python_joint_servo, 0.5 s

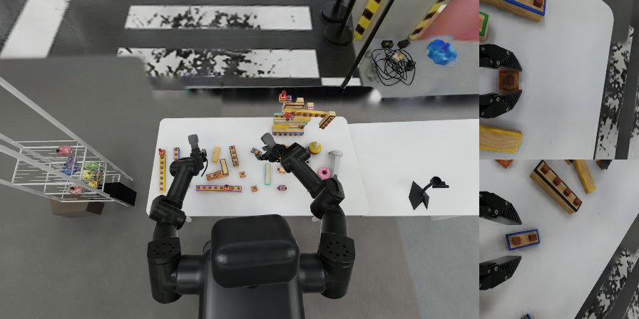R joints -51 -20 62 -52 -35 33 19, 601 -101 46, 42 41 -81, 70 -71 0, 52. L joints -40 18 -34 -50 56 34 28, 622 258 21, 58 10 -81, 19 -98 1, 30. Camera 47 22 1337, 37 0 -93, -2 -100 -1
right.servo_j([-0.892, -0.352, 1.088, -0.914, -0.618, 0.573, 0.332])
right.gripper.move(0.052)
left.servo_j([-0.698, 0.318, -0.600, -0.870, 0.980, 0.586, 0.484])
left.gripper.move(0.030)

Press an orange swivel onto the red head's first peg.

left.servo_j([-0.653, 0.419, -0.611, -1.070, 1.015, 0.695, 0.473])
left.gripper.move(0.000)
